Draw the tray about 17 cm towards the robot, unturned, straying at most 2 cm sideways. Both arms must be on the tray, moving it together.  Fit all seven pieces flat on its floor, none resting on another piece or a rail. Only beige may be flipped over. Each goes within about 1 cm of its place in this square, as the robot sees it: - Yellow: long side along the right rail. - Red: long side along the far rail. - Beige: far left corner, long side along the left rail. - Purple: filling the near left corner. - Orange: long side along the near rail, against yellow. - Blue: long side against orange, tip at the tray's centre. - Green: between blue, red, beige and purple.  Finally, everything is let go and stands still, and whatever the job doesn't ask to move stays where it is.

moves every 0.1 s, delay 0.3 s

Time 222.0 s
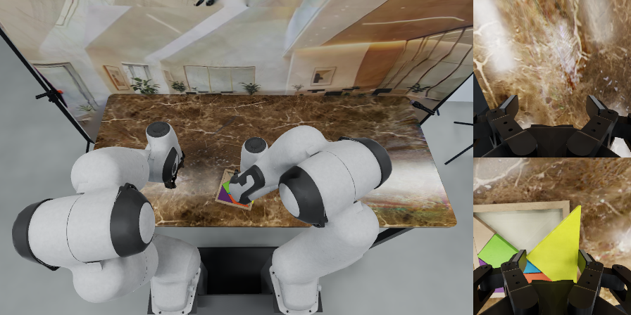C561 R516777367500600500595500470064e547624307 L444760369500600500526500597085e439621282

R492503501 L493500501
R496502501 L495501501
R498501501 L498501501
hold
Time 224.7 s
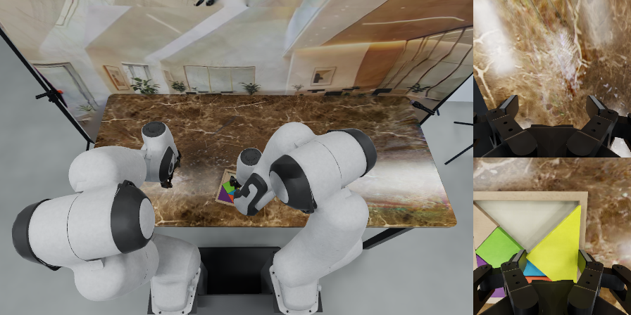C561 R512784365499600506597502475064e543627315 L441760370500600500526500597085e439621282

R500501500497500500490
R500501500496500500490
hold
hold
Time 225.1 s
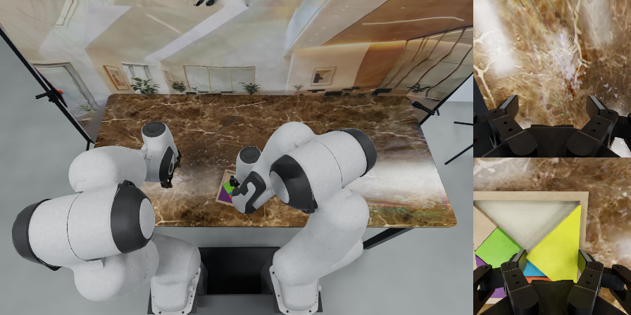C561 R513785365500600503597501474064e544627315 L441760370500600500526500597085e439621282

R500500499500500500514
R500500498500500500513
R500500500500500500513
R500500500500500499508
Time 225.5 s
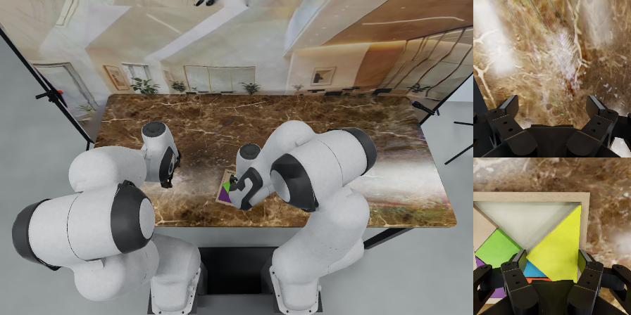C561 R513785365500600500597500474064e544627315 L441760370500600500526500597085e439621282

R500497500
R500495500
R501488500
R501483499
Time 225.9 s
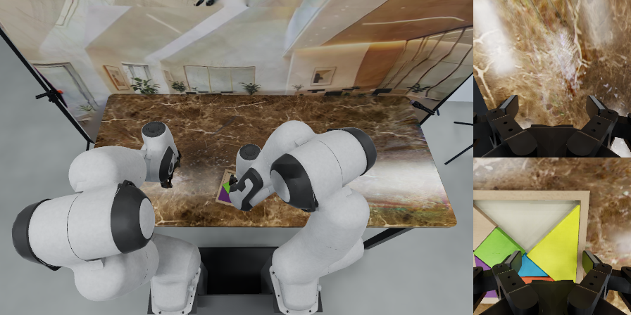C561 R513785364500600500597500474077e544627315 L441760370500600500526500597085e439621282

R501478499
R501476499
R500486499
R501496499
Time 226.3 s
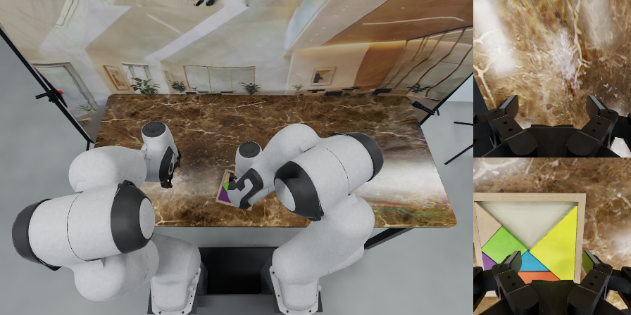C561 R512781365500600500597500474077e545625311 L441760370500600500526500597085e439621282

R501503499
hold
hold
hold
